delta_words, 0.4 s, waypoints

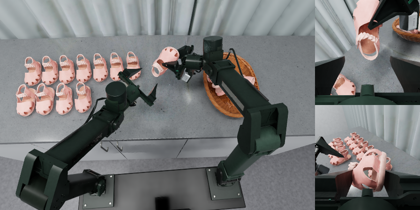R 40 593 467, -88 33 33, 40 14 91, 51. L -36 617 399, 55 23 80, 71 37 -60, 83. Camera 823, 0 91 41, 100 0 0

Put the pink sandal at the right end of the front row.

R left 3 up 3 near 3 cw 1 close 6 L right 3 up 1 away 6 ccw 1 tipright 2 open 1
